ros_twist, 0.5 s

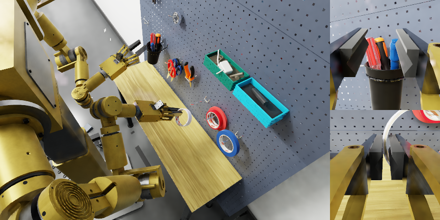R 454 -81 205, 82 6 -57, 10 -99 4, 6. L 411 272 332, 92 37 16, 39 -90 -17, 32. Camera 198 -560 984, 22 54 -82, 93 -38 0

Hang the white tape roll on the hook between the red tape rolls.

right_twist: {linear: {x: -0.005, y: 0.028, z: 0.034}, angular: {x: 0.06, y: -0.11, z: 0.03}}
right_gripper: {position: 0.000}
left_twist: {linear: {x: 0.000, y: 0.000, z: 0.000}, angular: {x: 0.00, y: 0.00, z: 0.00}}
left_gripper: {position: 0.034}
